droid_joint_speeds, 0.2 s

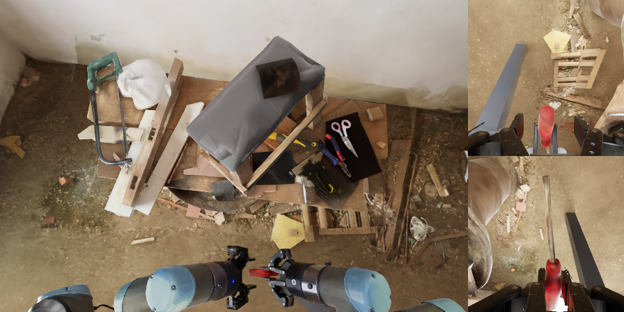R joints 104 -113 141 -127 -61 -74, 233 -67 169, -1 50 -86, -100 -2 1, 20. L joints 19 -97 135 -159 -101 17, 237 -22 185, 0 -53 -85, 100 0 0, 62. Camera 337 20 977, 27 1 -96, 1 -100 0

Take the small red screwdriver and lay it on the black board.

[0.00, 0.00, 0.00, 0.00, 0.00, 0.00, 1.00, 0.03, -0.15, -0.03, 0.19, -0.01, 0.02, 0.08]
